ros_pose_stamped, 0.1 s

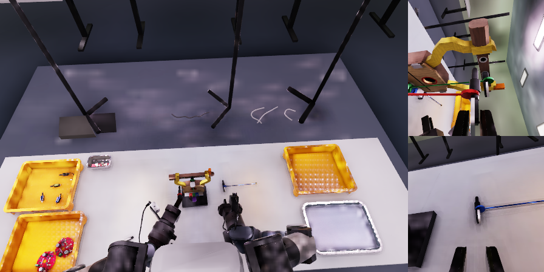R 346 -161 64, 88 9 -46, 1 -98 -18, 17. L 285 73 276, 89 -46 -8, 0 -17 99, 8. Camera -98 -22 1317, 57 -2 -82, -5 -100 -1
right_pose: {position: {x: 0.3456, y: -0.1613, z: 0.0637}, orientation: {x: -0.854, y: 0.041, z: -0.513, w: 0.080}}
right_gripper: {position: 0.0170}
left_pose: {position: {x: 0.2847, y: 0.0734, z: 0.2760}, orientation: {x: 0.655, y: 0.332, z: 0.396, w: 0.551}}
left_gripper: {position: 0.0078}

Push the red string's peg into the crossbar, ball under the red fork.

right_pose: {position: {x: 0.3574, y: -0.1625, z: 0.0522}, orientation: {x: -0.864, y: -0.010, z: -0.503, w: 0.036}}
right_gripper: {position: 0.0168}
left_pose: {position: {x: 0.2913, y: 0.0604, z: 0.2876}, orientation: {x: 0.591, y: 0.370, z: 0.356, w: 0.621}}
left_gripper: {position: 0.0000}
